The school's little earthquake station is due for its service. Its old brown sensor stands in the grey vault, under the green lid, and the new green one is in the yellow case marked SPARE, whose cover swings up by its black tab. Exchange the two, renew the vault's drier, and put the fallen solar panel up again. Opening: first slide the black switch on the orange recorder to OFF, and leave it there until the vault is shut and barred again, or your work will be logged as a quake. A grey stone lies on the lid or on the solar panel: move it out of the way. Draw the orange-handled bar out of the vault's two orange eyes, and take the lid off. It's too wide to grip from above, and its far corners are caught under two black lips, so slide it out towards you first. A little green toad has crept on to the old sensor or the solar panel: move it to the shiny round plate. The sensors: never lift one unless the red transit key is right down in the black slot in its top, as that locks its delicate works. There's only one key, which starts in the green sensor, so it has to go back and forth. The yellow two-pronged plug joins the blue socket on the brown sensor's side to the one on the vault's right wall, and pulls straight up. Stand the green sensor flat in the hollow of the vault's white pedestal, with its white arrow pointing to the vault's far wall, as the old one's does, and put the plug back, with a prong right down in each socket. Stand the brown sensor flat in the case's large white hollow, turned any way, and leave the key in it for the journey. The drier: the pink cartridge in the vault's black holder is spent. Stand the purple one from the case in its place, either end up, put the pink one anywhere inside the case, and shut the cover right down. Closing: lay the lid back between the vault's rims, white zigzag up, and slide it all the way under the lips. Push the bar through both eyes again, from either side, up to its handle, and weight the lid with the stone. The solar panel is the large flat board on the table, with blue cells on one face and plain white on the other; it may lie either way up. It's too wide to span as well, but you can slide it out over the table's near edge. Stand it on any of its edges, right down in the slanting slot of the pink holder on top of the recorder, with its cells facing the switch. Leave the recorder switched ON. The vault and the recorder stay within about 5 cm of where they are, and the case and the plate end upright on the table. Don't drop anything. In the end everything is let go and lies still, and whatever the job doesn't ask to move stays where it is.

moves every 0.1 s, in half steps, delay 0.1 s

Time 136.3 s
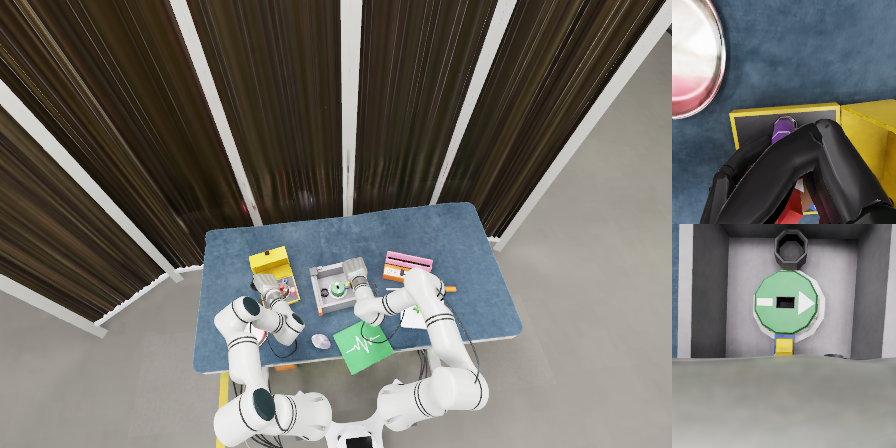C557 R503807386474595485471507596013e552714341 L422811376488599497476500597019e428718325

L500500500500500500494
hold
hold
hold
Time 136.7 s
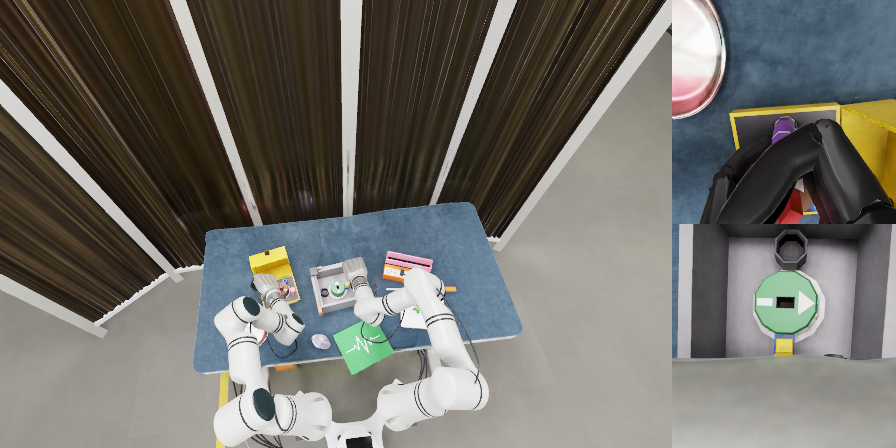C557 R503807386474595485471507596013e552714341 L422811376488599497476500597019e428717325

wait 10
R500502498500500500519 L500484500
R500502498500500500519 L500466500
R502482498498500502510 L500448502
R500456502498502504505 L502438504
R502436504492506517500 L511414507
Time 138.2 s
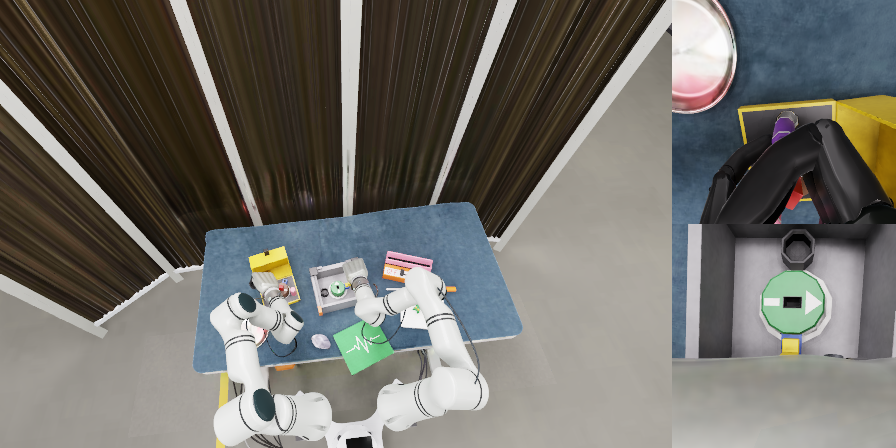C557 R504805385473595483472509596021e555711341 L422803375488599496476501597019e427709326

R502428498485510529500 L521398506
R515440495485512525500 L529408509
R513450491488510521500 L535426508
R514458485488508521500 L540436504
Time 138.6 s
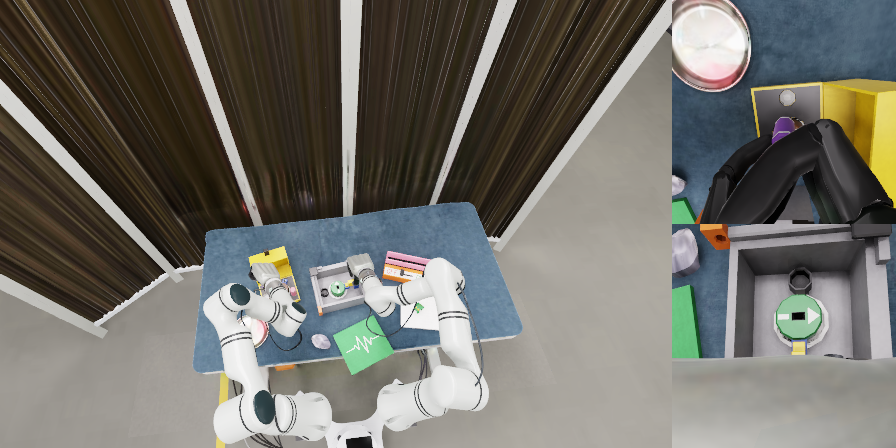C557 R505794383456586475476516596021e564703341 L427785376488599496476501597019e427697327

R509470493493506513500 L526458505
R513476487493506511500 L534464506
R514474477490508515500 L550462503
R523472476488510517500 L564454507
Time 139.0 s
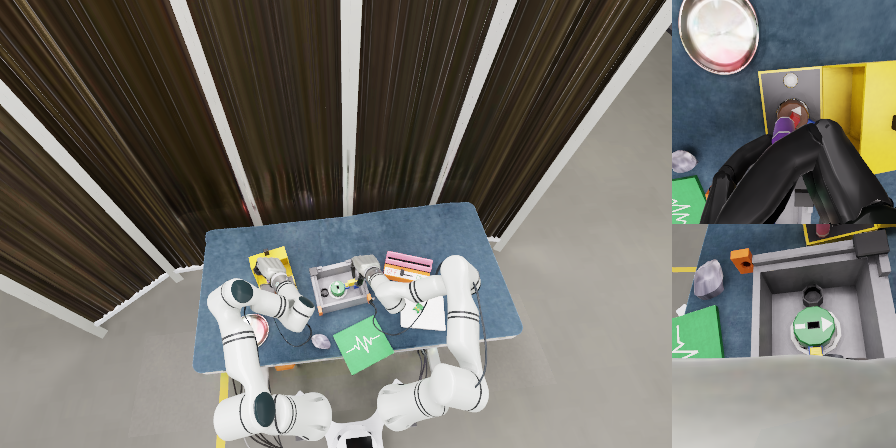C557 R508790379445579471480521596021e573699340 L435777377488599496476501597019e432692327

R513480487493506511500 L540470504
R516484486493506511500 L546484505
R517484474488508517500 L560488504
R525484470486510517500 L578488504
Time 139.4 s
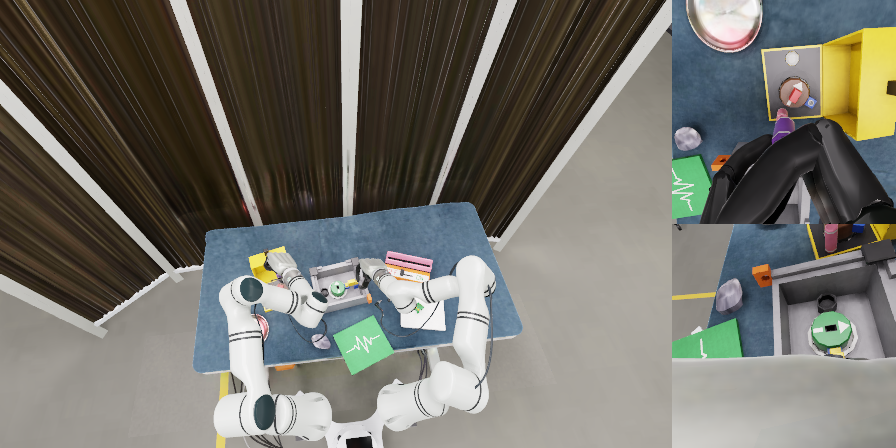C557 R511787374436570468482527595021e581696337 L445772378488599497475500597019e439690328

R516488484493508511500 L550492501
R516492484493508509506 L548506501
R519492474489508513506 L558516500e546532505
R525492468486510517500 L576520500e556536502
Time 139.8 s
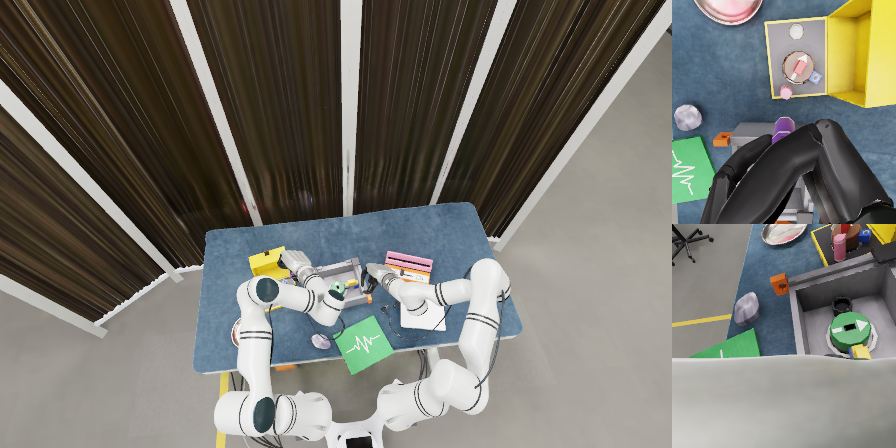C557 R515786367427559467486534593024e589695333 L458773378488599497475500597019e450693329

R516492482493508511500 L548512501
R516496482493508509505 L542524500
R517496474489510513505 L548540501
R525500468484512514500 L561550498
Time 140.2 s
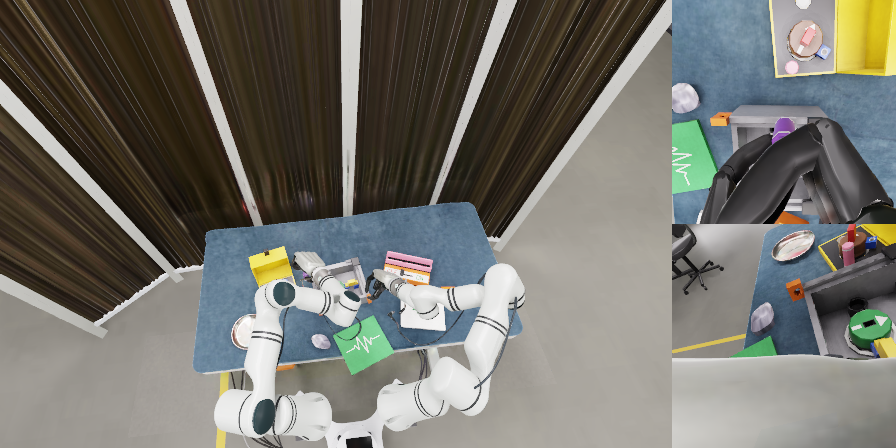C557 R518786362420551467488540591025e595696329 L467778379489599497475500597019e457699329

R516498484491506509500 L538532500
R516498484493508507505 L526538501
R519500474489510511505 L526554503500500500490
R524504466485512512500 L534568498
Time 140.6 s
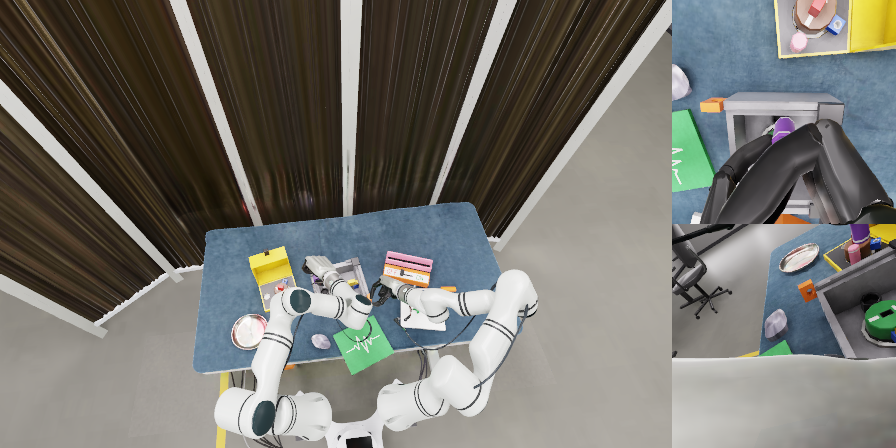C557 R522787356414541468491548587027e601696324 L473787379489599497475500597018e465707326

R516500482491508509500 L522542498
R516502482493508509505 L514544499
R519504476489510511505 L510558503
R523508468485512512500 L513574495
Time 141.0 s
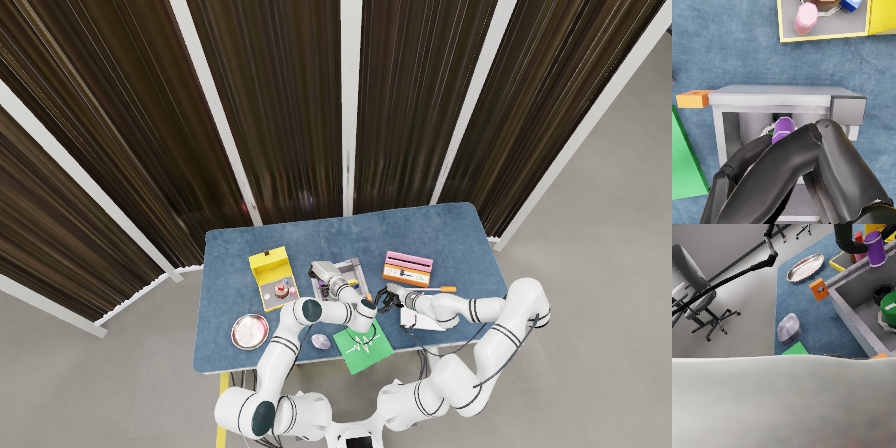C557 R525788351409531471493555583029e607697319 L477798380489599497475500597018e471716323

R516504482491508507500 L508548497
R521508472487512509505 L504518496
R527512457478518516505
R534520447472522517506
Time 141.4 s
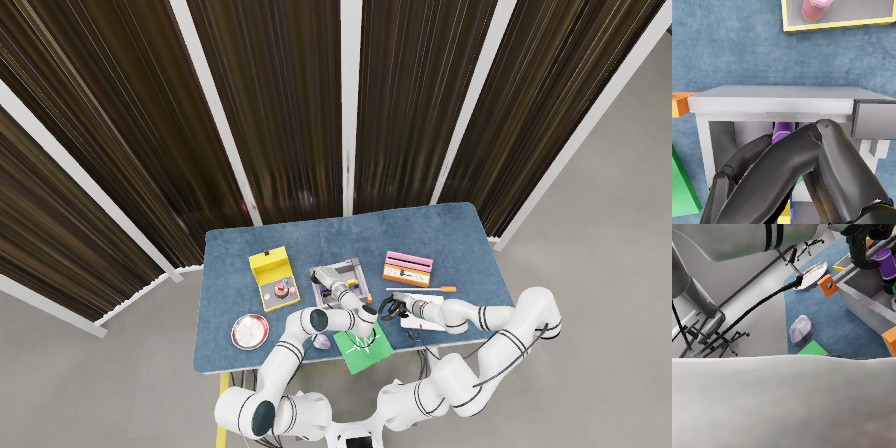C557 R529790343404519477495564576030e612699312 L478805379489599496475501597018e473722320

R534522447474522515505
R533526449474522513506
R529528449472522513505
R525530448470522513505
